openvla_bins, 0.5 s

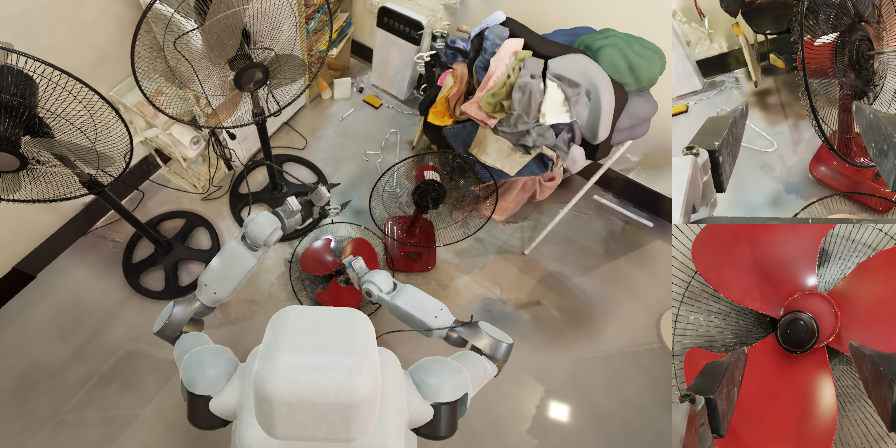R 35 190 1396, -32 -1 95, 81 -52 27, 64. L 26 -97 1100, 74 -38 55, 57 80 -21, 64. Camera 1505, 1 -44 -90

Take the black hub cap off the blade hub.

114 131 164 121 129 122 162 161 102 116 129 134 154 144
